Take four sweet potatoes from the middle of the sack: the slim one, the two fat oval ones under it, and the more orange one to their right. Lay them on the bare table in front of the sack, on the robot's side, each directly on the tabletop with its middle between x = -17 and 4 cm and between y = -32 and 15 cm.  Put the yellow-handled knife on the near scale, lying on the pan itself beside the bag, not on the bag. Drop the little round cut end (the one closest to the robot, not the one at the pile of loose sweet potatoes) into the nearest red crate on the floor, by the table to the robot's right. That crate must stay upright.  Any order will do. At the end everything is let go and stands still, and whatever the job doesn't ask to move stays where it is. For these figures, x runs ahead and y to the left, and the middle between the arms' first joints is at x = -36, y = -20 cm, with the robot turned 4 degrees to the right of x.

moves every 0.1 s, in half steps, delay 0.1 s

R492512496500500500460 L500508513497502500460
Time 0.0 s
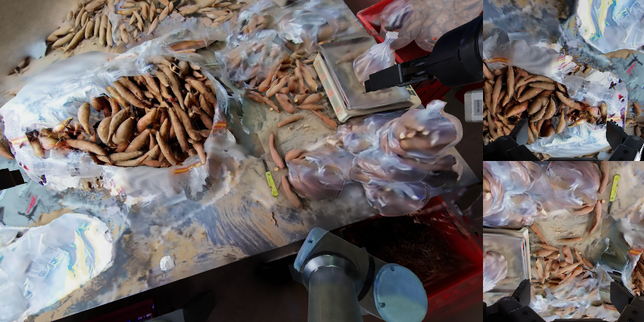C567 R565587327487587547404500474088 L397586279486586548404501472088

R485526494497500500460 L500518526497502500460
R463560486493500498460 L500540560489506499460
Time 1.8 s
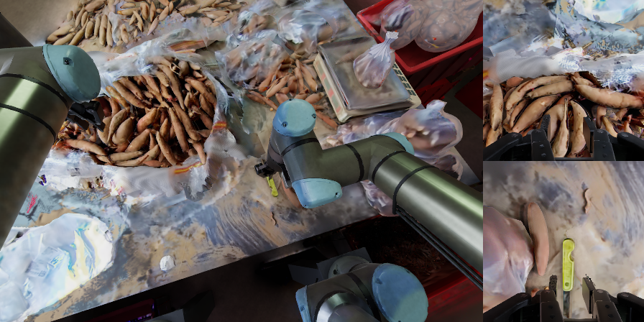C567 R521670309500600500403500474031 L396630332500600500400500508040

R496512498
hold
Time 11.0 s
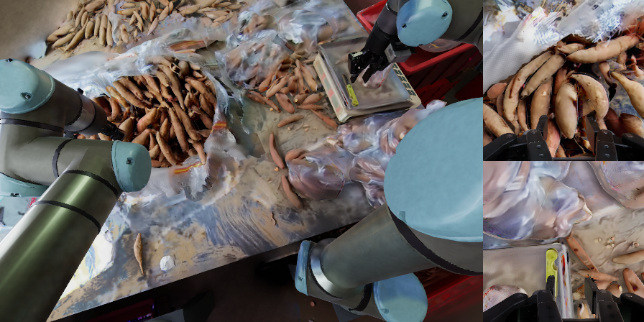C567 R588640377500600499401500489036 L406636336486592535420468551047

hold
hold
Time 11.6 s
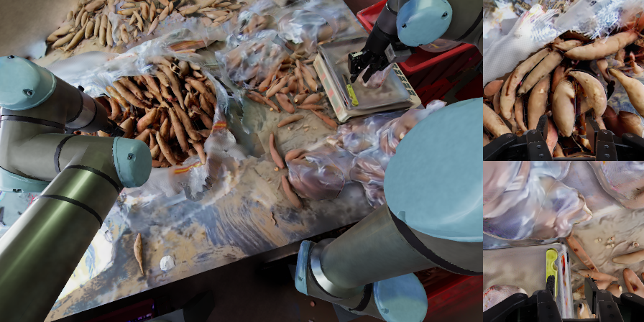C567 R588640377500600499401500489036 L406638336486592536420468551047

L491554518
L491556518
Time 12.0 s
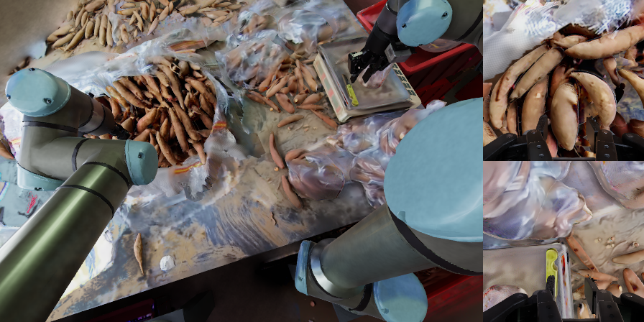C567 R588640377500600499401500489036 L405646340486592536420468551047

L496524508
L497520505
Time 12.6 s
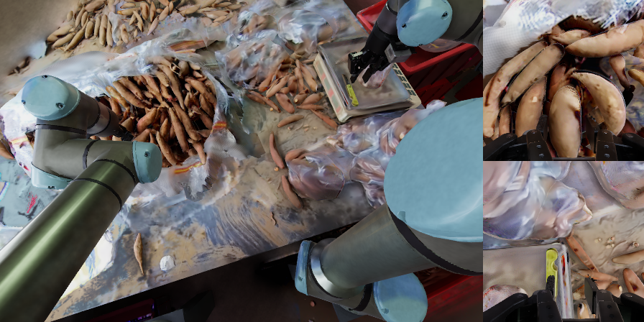C567 R588640377500600499401500489036 L404651342486592536420468551047

L498506501500500500460
L500502500500500500460
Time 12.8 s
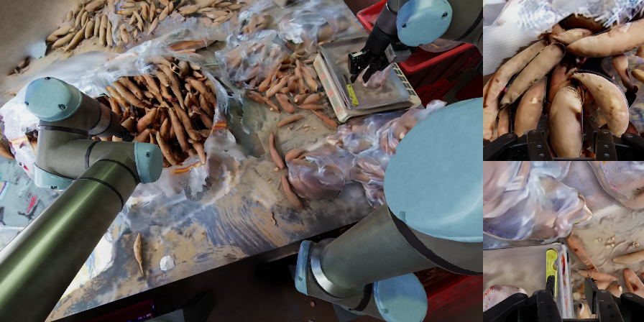C567 R588640377500600499401500489036 L404652342486592536420468551038

L500502500500500500463
L500502500500500500463
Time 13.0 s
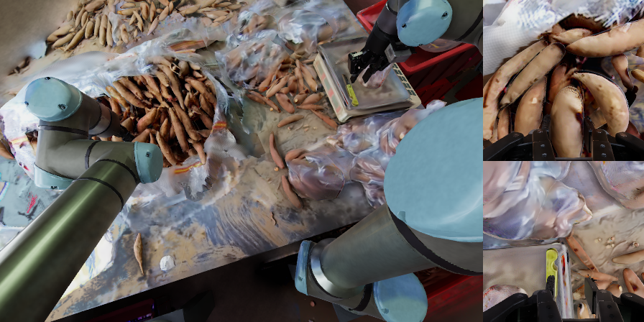C567 R588640377500600499401500489036 L404652342486592536420468551038

L500502500500500500463
L500494500
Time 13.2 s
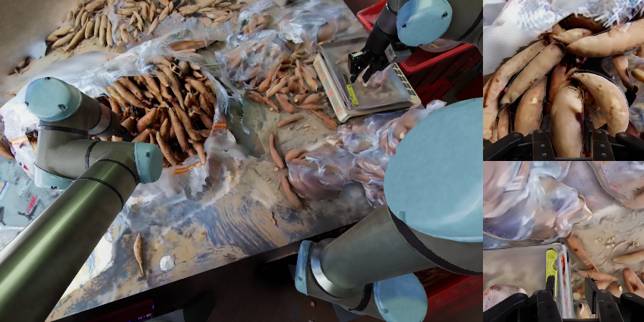C567 R588640377500600499401500489036 L404652342486592536420468551038

L500486500
L500476500
L500468500
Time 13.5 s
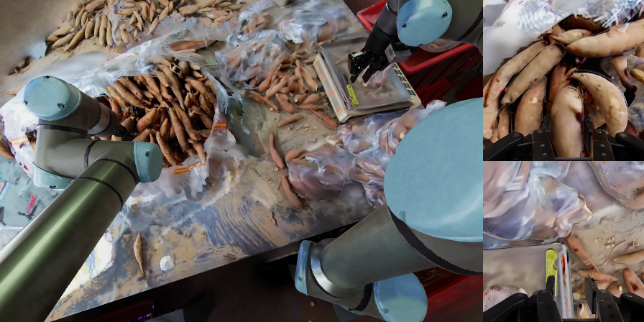C567 R588640377500600499401500489036 L404651342486592535420468551038

L500452500
L500438500
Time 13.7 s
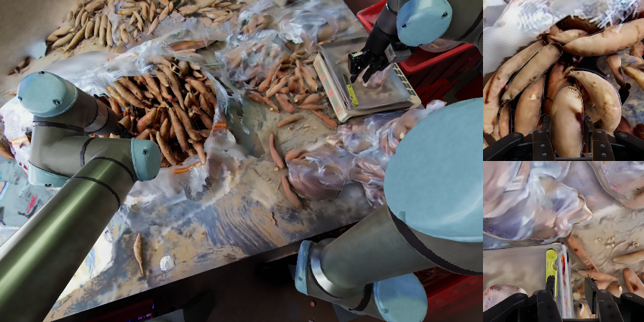C567 R588640377500600499401500489036 L404647342485592535420468551038

L500440500
L500456500
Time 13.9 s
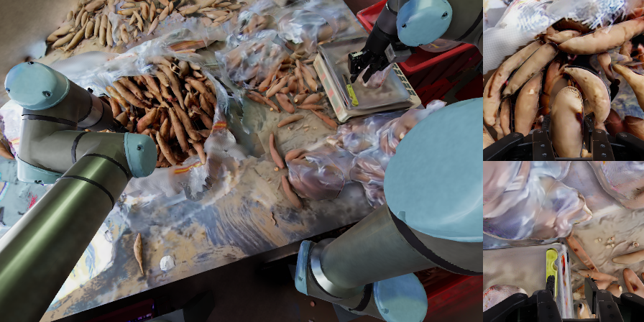C567 R588640377500600499401500489036 L404641342486592535420468551038

L500478500
L498488501
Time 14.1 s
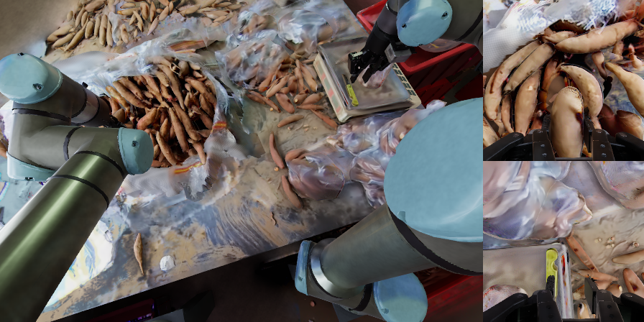C567 R588640377500600499401500489036 L404639342486592535420468551038

L500496500
hold
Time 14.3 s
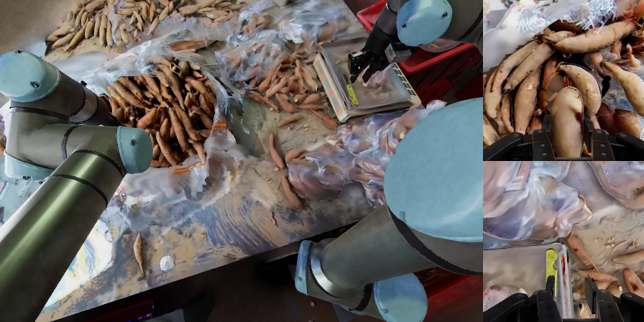C567 R588640377500600499401500489036 L404639342485592535420468551038

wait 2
L508498488499500498490
L515498474499498498490
L539496437496492495490
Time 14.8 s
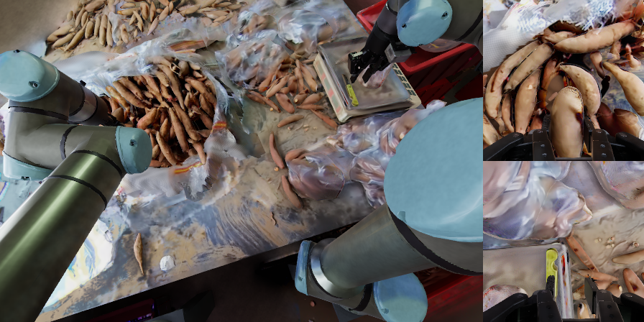C567 R588640377500600499401500489036 L404638341486592535420468551038

L554496411493486495490
L571496385491476492490
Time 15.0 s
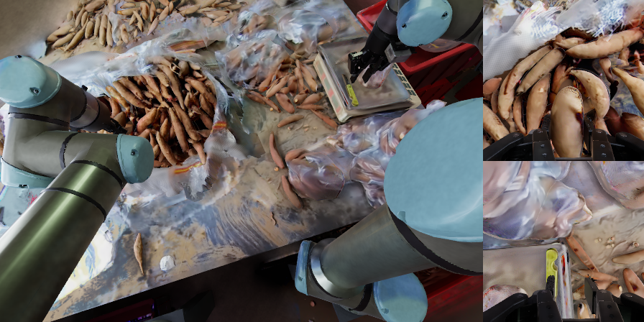C567 R588640377500600499401500489036 L409638332486593533418471548038

L574498376490472490490
L579508370490466488490
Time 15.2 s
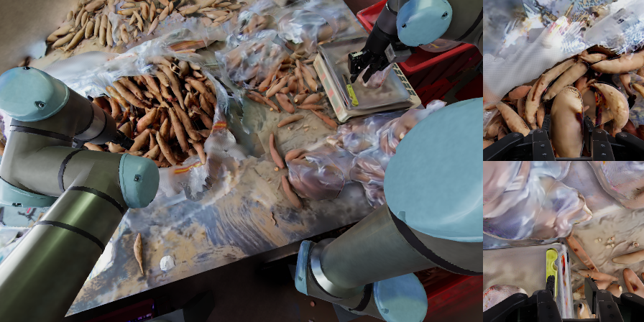C567 R588640377500600499401500489036 L416637322486595529413474542038

L579516373489464486490
L580536377487460485490
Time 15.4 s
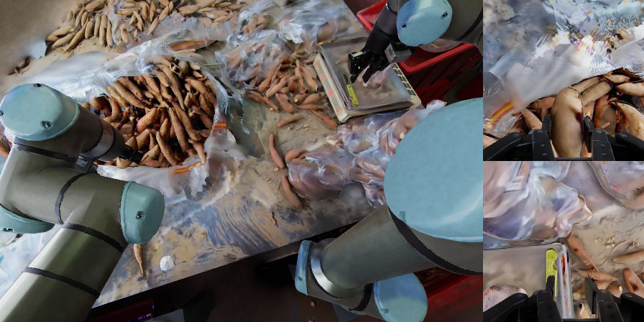C567 R588640377500600499401500489036 L423639310487596524408479533038

L580546380487460485490
L576564385486460486490
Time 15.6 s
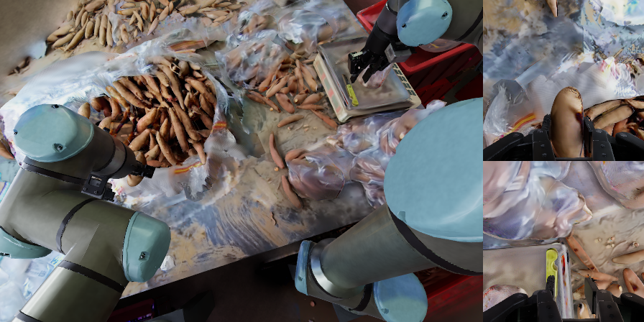C567 R588640377500600499401500489036 L429641302489597520404484524038

L576572388486460486490
L574580392486462486490
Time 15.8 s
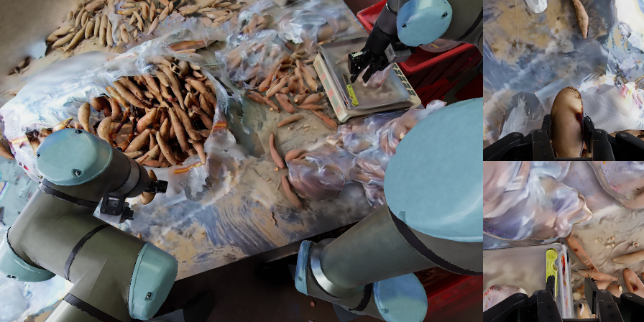C567 R588640377500600499401500489036 L437649289491599513401490509038

L573580393489466486490
L558596410490470488490
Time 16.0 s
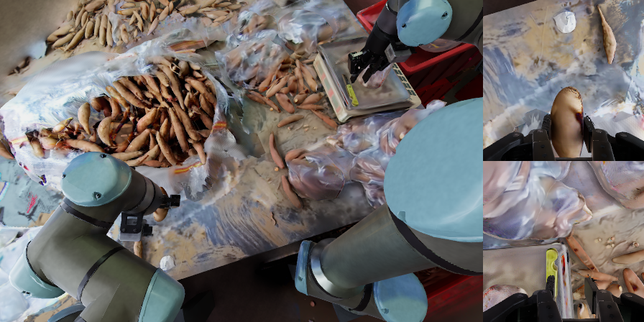C567 R588640377500600499401500489036 L444656279495600508400495498038

L545610426491474489490
L526616453492482494490
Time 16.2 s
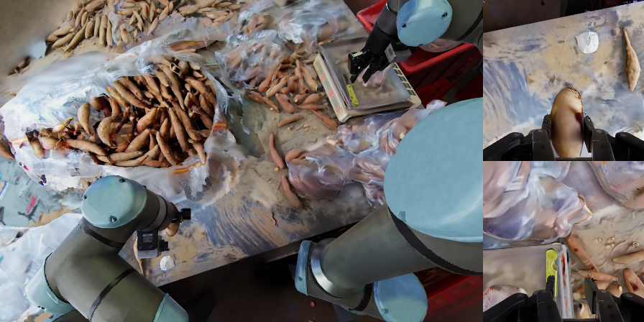C567 R588640377500600499401500489036 L448665272498600505401498489038

L514608470495488497490
L504584489
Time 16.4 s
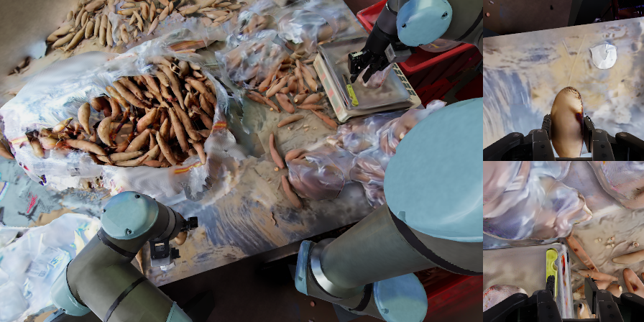C567 R588640377500600499401500489036 L450675269499600503401499485038

L501564494
L500540497
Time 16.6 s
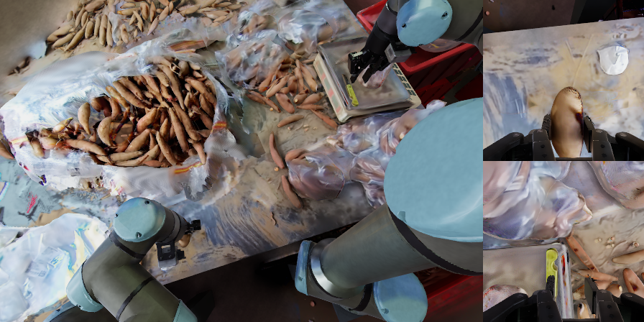C567 R588640377500600499401500489036 L450681269499600503401500484038

L499532496
L500516497500500500516
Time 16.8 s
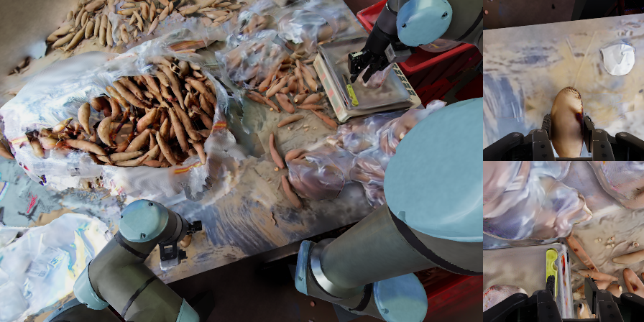C567 R588640377500600499401500489036 L450684269499600503401500484038

L499508498500500500516
L500502500500500500516
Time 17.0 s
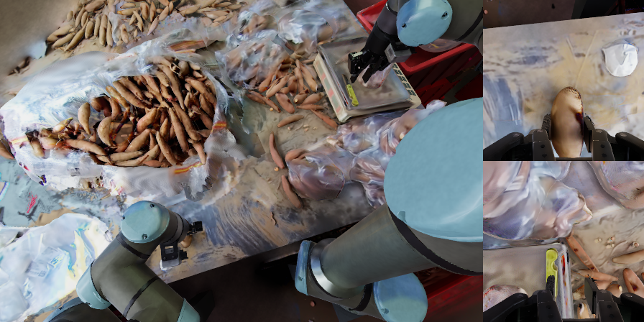C567 R588640377500600499401500489036 L450685268499600503401500484040

L499502498500500500511
L499488498
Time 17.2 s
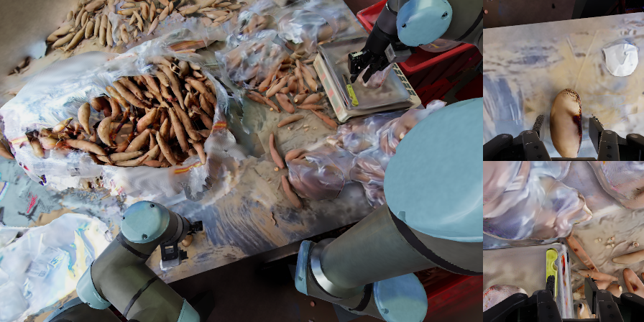C567 R588640377500600499401500489036 L450685269499600503401500484054

L499472498
R490502490500502500491 L500436503500502500486
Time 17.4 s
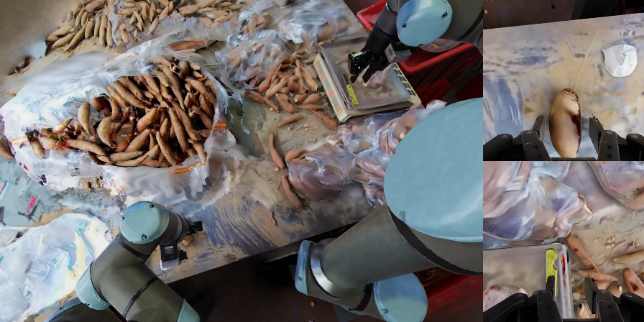C567 R588640377500600499401500489036 L450683268499600503401500484054

R479504481500504500491 L499412506503504500486
R447510455500514500491 L488396517507506502486
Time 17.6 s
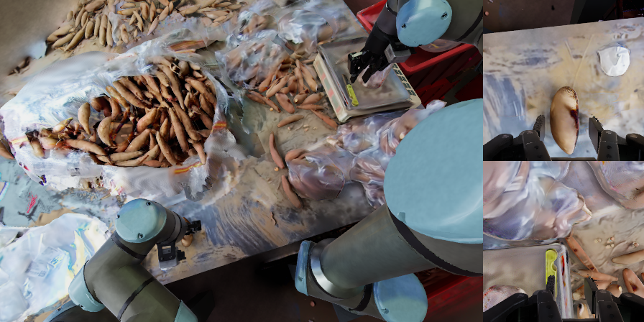C567 R587640376500600499400500490032 L450678268499600503401499485047

R425514440500520500500 L479400528508508504500
R400518419500532500500 L453410557512512505500
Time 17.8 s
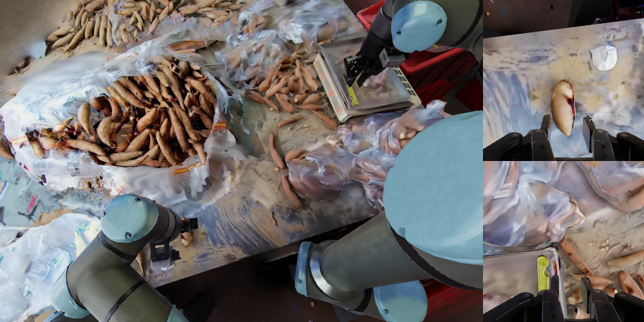C567 R580641371500600499400500497027 L448666271498600506401499487039

R393520414500538500500 L436420576514516507500
R388520408500546500500 L419426590518520509500
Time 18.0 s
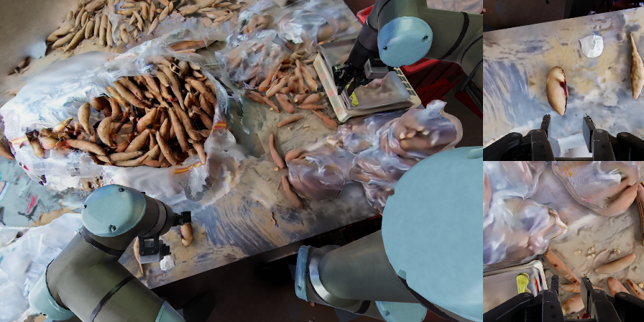C567 R571643363500600499400500508027 L443659277497599511400498492039

R388522411500550500500 L419426593518522509500
R388522411502554499500 L417426594520524509500
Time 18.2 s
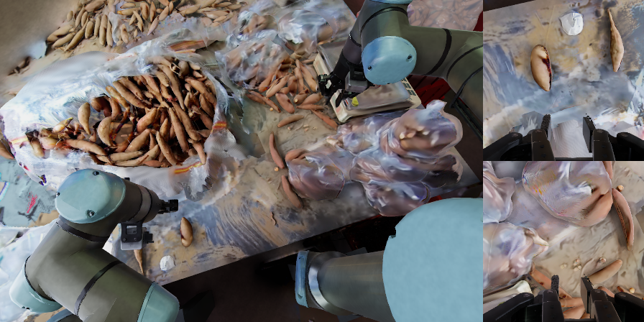C567 R560644355500600499403500523027 L436652285495598517400495499039

R387522410500556500500 L417428597520524509500
R391530409500554500500 L414436600523524509500
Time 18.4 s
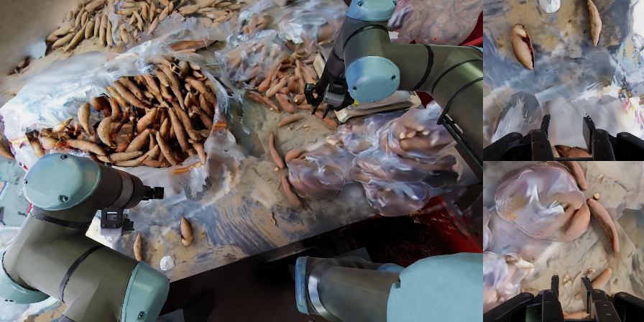C567 R550647347501600500408501540027 L428645294494597523401492506039

R394538409500552500500 L412442604523524509500
R405562413500548500500 L410454605522524511500
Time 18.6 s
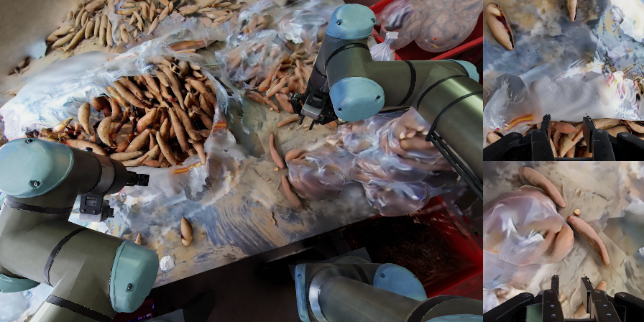C567 R540650338500600499416500555027 L420640303493595531401488513039

R414576415500546500500 L410462608520524509500
R435592427500538500500 L410476611518522509500
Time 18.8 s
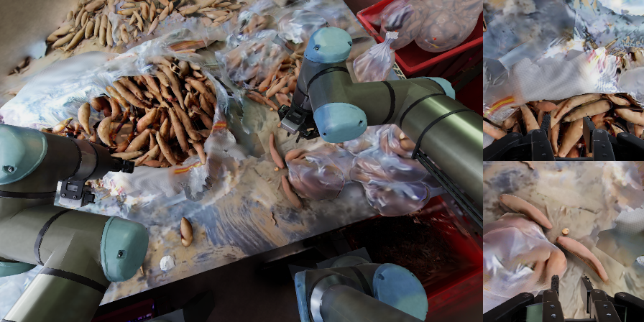C567 R532656331500600499425500566027 L412636313492592538403484519039

R448594437500530500500 L408482612518520509500
R470576457500518500500 L415488604514516507500
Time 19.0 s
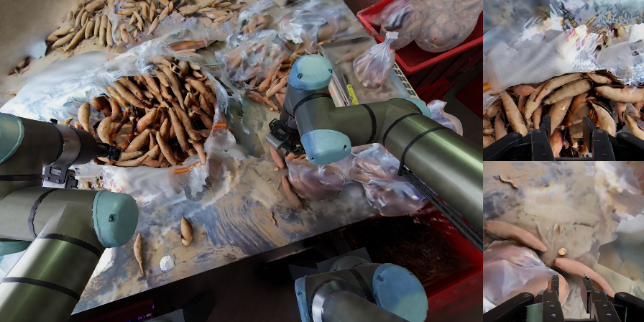C567 R527664325500600500433500574027 L404634323493590543405480525039

R481554471500510500500 L421490596512512505500
R494524489 L444494570507508502500
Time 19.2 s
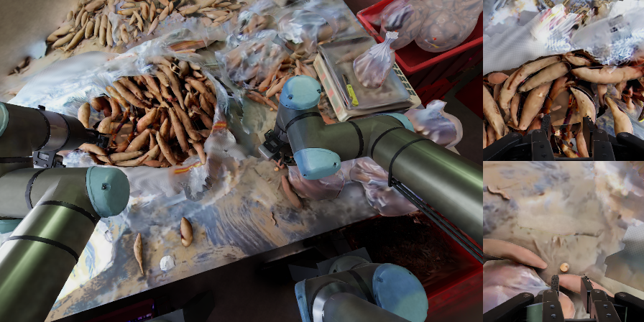C567 R525670322500600500436500576027 L397633332493588547407478528039

R498512494 L461496547504504502500
L482498520
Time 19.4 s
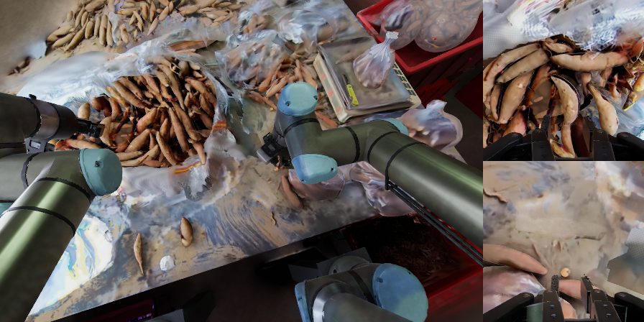C567 R525671321500600500436500577027 L393633337493587549407477529039

L492500509
hold
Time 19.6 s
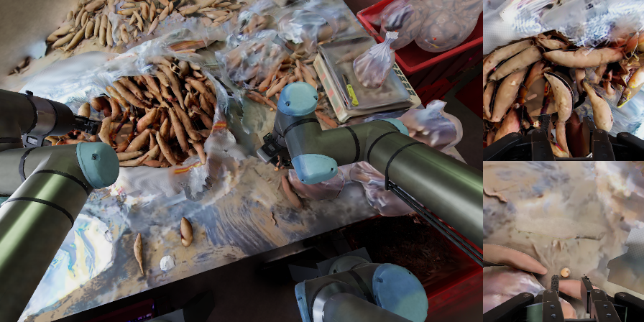C567 R525671321500600500436500577027 L392633338493587549407476529039

hold
R499518498503500495500 L499512506
R497534497508500488500 L497524513
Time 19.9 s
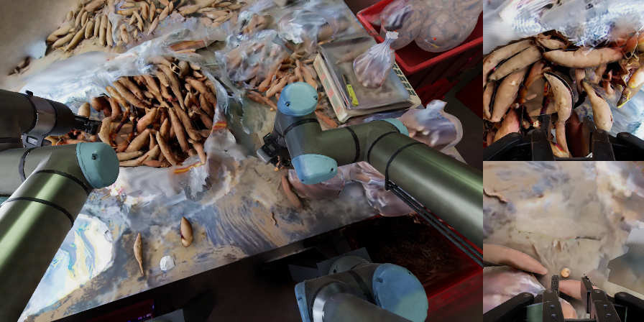C567 R525671321501600501436500577027 L392633338493587549407476529039

R497558497514500483500 L498542523
R499568498514500483500 L496552527
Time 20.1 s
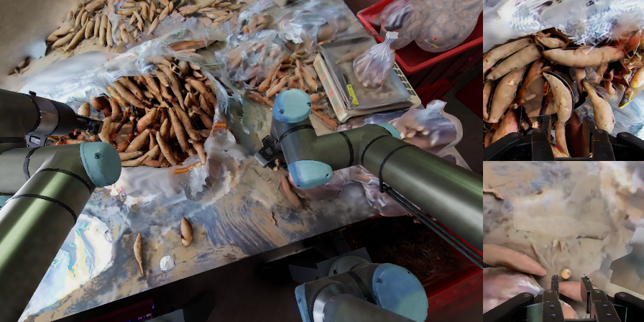C567 R524676321506600505436500577027 L391636340493587549407476529039

R502564499510500490500 L498550525
R501548502 L497542521
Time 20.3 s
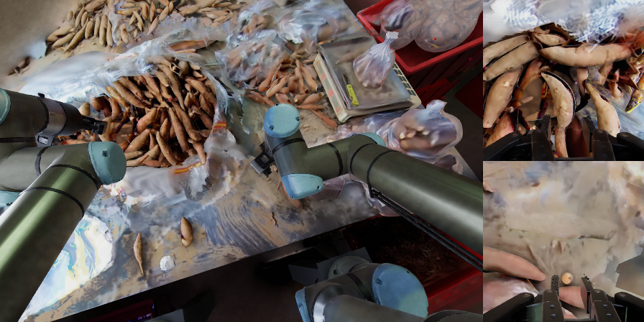C567 R525683321511599509436500577027 L391640343493587549407476529039

R504530502 L499530514
R503522503 L498524510
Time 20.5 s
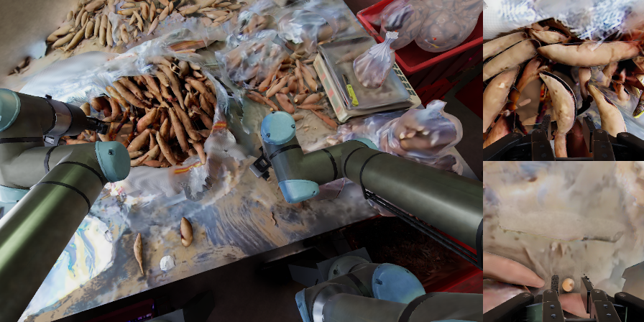C567 R525685321511599509436500577027 L391643344493587549407476529039

R501514502 L498518510
R501510502 L498520510
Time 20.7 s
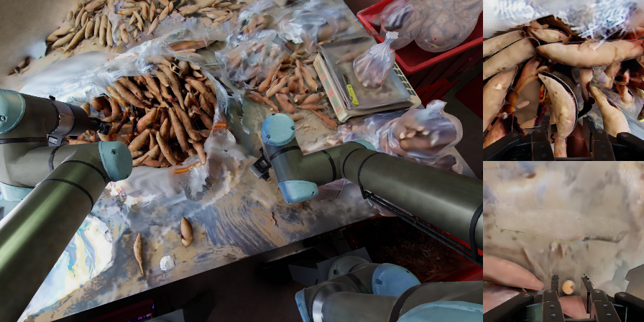C567 R525687321511599509436500577027 L391645345493587549407476529039

R501508502 L498518510
R501508502 L499516508
